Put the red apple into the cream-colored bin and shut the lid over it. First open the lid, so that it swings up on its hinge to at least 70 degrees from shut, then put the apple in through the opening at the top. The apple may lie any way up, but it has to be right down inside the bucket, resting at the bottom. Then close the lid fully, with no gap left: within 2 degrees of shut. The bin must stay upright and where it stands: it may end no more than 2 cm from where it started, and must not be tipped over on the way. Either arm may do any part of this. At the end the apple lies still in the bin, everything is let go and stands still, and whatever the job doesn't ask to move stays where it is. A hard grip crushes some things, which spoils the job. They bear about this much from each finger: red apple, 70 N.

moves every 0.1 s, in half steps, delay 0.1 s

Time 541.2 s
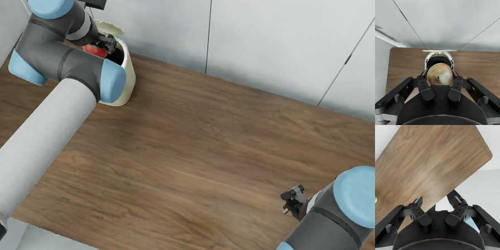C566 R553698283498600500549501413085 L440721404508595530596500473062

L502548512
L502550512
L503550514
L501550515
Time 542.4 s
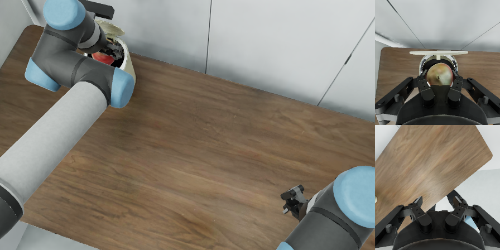C566 R553698283498600500549501413085 L442735409508595530596500473062

L496526506
L496524506
L496522506
L495520504
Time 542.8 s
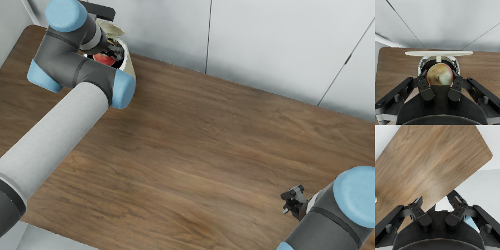C566 R553698283498600500549501413085 L442738409508595530596500473062

L497520503
L497518503
L496516501
L496516501
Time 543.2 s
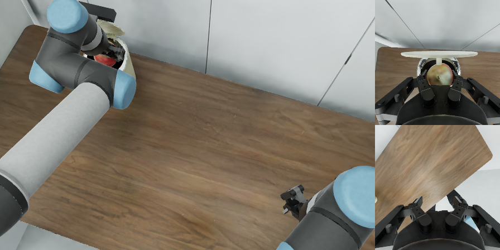C566 R553698283498600500549501413085 L442739410508595530596500473062

L496514501
L496514501
L496512501
L494512502
